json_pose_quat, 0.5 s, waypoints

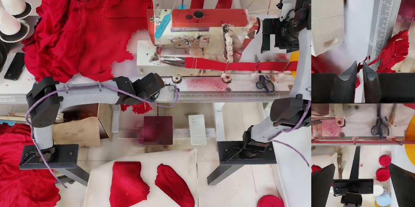R 280 -452 299, 47 -2 -88, -1 -100 2, 87. L 241 15 98, 57 -30 -77, -81 -6 -58, 9. Camera -265 -28 1018, 43 0 -90, -2 -100 -1
{"right": {"position": [0.280, -0.452, 0.299], "rotation": [0.010, 0.971, -0.003, 0.240], "gripper": 0.087}, "left": {"position": [0.241, 0.015, 0.098], "rotation": [0.109, -0.651, 0.678, -0.323], "gripper": 0.009}}

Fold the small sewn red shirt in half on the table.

{"right": {"rotation": [0.010, 0.971, -0.003, 0.241]}, "left": {"position": [0.290, 0.024, 0.091], "rotation": [0.207, -0.612, 0.662, -0.379], "gripper": 0.000}}
